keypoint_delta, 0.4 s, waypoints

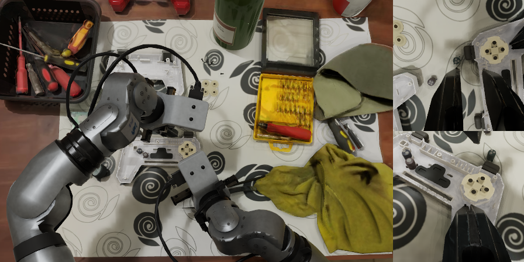R -12 796 96, -37 66 65, 87 1 49, 0. L -35 762 162, 38 92 -8, -19 -1 -98, 21. Camera 812, 0 98 20, 100 0 0

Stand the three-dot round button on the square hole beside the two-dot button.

R500501499502502500502502500 L508512507503500504498499514
